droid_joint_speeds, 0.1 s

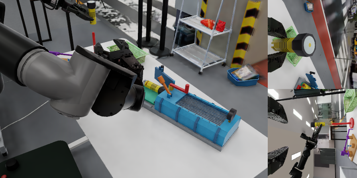R joints -74 -60 109 -99 105 39 -43, 408 -41 312, 6 99 9, -100 6 1, 61. L joints -25 95 -44 -103 77 3 -20, 522 390 246, 73 -47 -50, -54 -84 -1, 33. Camera 63 -853 722, 40 70 -59, 87 -50 0

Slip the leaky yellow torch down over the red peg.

[0.00, 0.00, 0.00, 0.00, 0.00, 0.00, 0.00, 0.34, 0.07, -0.12, -0.10, 0.14, -0.10, -0.20, 0.10, 1.00]
